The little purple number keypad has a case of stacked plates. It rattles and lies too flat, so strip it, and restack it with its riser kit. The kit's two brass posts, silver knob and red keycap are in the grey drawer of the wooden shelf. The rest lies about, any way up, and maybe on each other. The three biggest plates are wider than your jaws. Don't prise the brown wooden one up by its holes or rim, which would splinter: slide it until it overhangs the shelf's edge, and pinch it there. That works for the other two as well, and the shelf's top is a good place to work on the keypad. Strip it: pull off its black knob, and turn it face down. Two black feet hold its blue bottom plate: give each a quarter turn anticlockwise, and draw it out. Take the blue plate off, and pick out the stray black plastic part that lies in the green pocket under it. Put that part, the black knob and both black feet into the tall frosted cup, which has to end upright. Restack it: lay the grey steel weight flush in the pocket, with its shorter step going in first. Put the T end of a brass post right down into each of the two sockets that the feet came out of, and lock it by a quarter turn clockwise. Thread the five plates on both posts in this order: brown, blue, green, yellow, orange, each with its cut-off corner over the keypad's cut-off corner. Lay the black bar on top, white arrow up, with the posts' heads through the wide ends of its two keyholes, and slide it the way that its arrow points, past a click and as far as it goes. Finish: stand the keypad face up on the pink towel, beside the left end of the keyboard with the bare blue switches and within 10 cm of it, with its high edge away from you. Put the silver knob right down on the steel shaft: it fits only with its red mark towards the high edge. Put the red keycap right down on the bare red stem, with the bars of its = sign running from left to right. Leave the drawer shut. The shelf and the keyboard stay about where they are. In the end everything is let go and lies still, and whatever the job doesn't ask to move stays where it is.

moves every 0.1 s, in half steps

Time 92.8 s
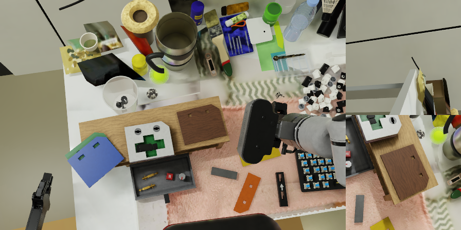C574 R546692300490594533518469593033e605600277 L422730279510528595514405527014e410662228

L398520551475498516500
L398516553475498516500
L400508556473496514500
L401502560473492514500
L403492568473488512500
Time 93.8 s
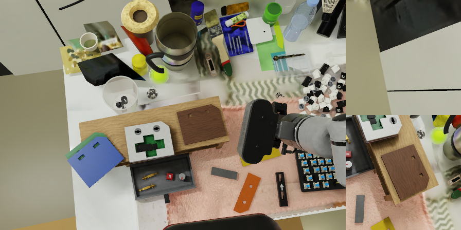C574 R546692300490594533518469593033e605600277 L386726310485577562505438578014e412613260

L588436545471482484500
L599444528477488486500
L607460507479490486500
L607464503481492486500
L610470495483494485500
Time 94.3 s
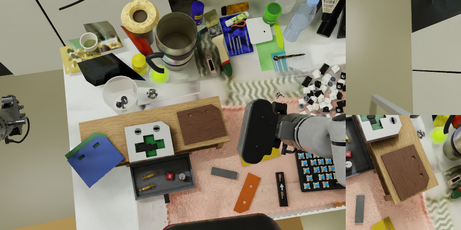C574 R546692300490594533518469593033e605600277 L412715314492590543488457589014e426591263

L607470489483496485500
L609474483483498485500
L605474483485498487500
L606478477485500487500
L610480477485502487500
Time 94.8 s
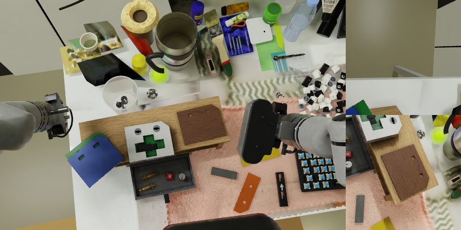C574 R546692300490594533518469593033e605600277 L440709310503596529481472594014e433583262

L608482471483502489500
L608482469483502489500e512494501
L606482471485504489500e508500503
L598486470487506491500
L601488464485504489500
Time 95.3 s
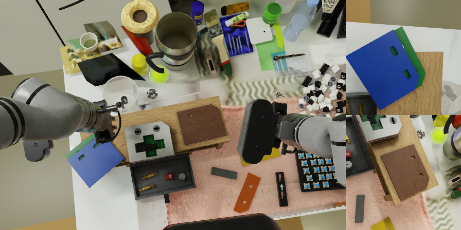C574 R546692300490594533518469593033e605600277 L468704302514598516480487597014e438582263

L607486465485506489500
L598492468487504491500
L594494468487504493500
L570498474490504495500
L551498482494504497500
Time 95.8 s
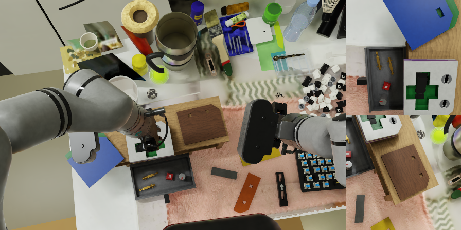C574 R546692300490594533518469593033e605600277 L491702296522597506483498598014e446583266

L519500490
L506500496e496506504
hold
hold
hold
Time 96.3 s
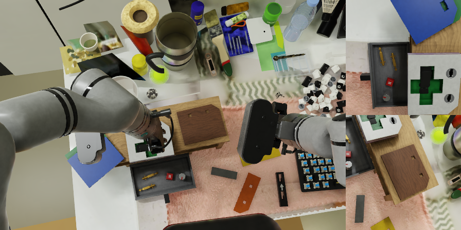C574 R546692300490594533518469593033e605600277 L493702295522597504483499599014e448585267

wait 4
L492514499499500508507
L484530495497500518507
L475550492494502529505
L467562489493502535500
L475558488494502527500
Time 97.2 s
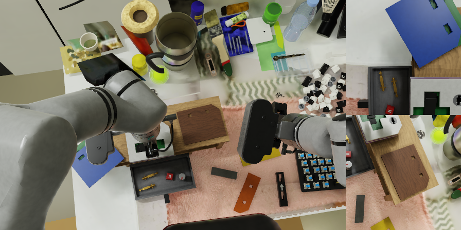C574 R546692300490594533518469593033e605600277 L487713293502600500482500598021e460589270

L485548489497504516500
L492536497499502508500
L498530500
L500518502
L500506500
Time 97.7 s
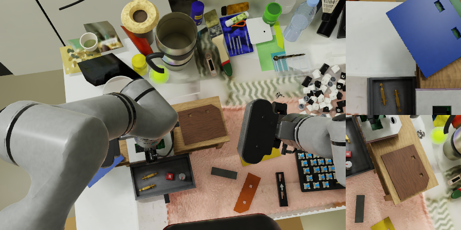C574 R546692300490594533518469593033e605600277 L485720292497600499483501599021e465595272

L500500504
L500500504
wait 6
L500502500500500500479
L500504500500500500479
L500502500500500500486
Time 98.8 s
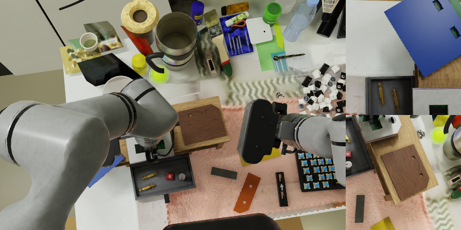C574 R546692300490594533518469593033e605600277 L485720293497600499483500599014e465595272

L500502500500500500486
L500502498500500500486
hold
L500490498
L500478498
L500462500
L502452500
L493454517504482500490
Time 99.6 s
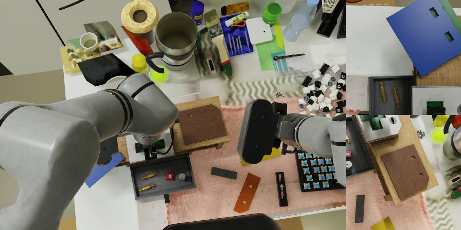C574 R546692300490594533518469593033e605600277 L485713293497600500480500598014e463590270

L485458533506462498490
L472466552508442497490
L467470567510430495490
L463482567509426493490e472504504
L461490567509422491490
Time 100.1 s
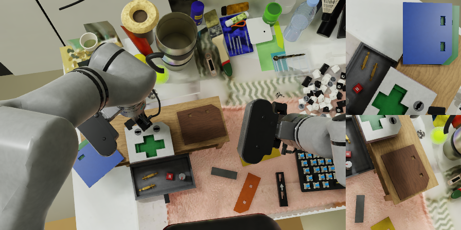C574 R546692300490594533518469593033e605600277 L478706308499600507429495570014e459588270

L459500568507422491490
L462506569507422491490
L467518559507432489490
L472526550505440490490
L483546532502464494490
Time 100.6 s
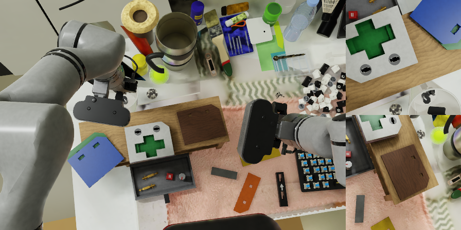C574 R546692300490594533518469593033e605600277 L469709325501599514401499515014e456596273

L495564514500488498490
L500576502
L500574506e495566516
L500564502e493560513
L500554500
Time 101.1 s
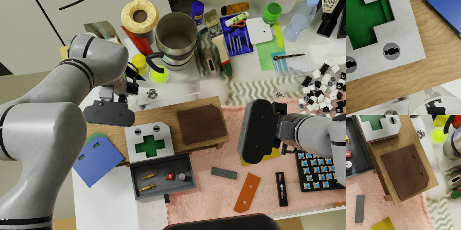C574 R546692300490594533518469593033e605600277 L469725328501599515401500512014e456610277

L502530498
L502512494
hold
hold
R493514507496500498500 L502500498500500500514
R485530513492500499500 L502500498500500500514
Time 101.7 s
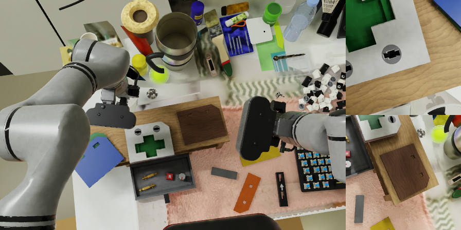C574 R546694302491595531518471594033e603602279 L469728327501599514401500512020e456612277

R476556504486502497500 L500500500500500500511
R471576494480502496500
R475588470475500494500 L500480498
R480590453475502494500 L500464496
R489586435477502494500 L500442498
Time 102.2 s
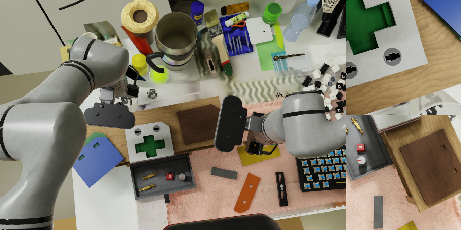C574 R541714296497599514520487597033e595615286 L469724326501599514401500512026e456608276

R494578428480502496500 L500430494
R500566426482500495500 L500434496
R504556427486502497500 L500446498
R505540441490500499500e498546496 L502472498
R504528453492498499500e502538494 L502490500
